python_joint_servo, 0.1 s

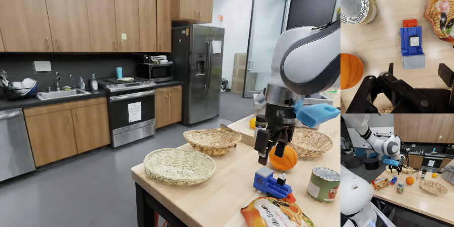R joints 2 -26 0 -157 2 133 -5, 373 19 106, 0 1 -100, -11 99 1, 80. Camera 67 505 402, 84 -44 -31, -46 -89 1
arm.servo_j([0.035, -0.452, 0.008, -2.744, 0.038, 2.324, -0.089])
arm.gripper.move(0.080)

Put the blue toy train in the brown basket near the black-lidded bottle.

arm.servo_j([0.044, -0.359, 0.012, -2.792, 0.026, 2.465, -0.124])
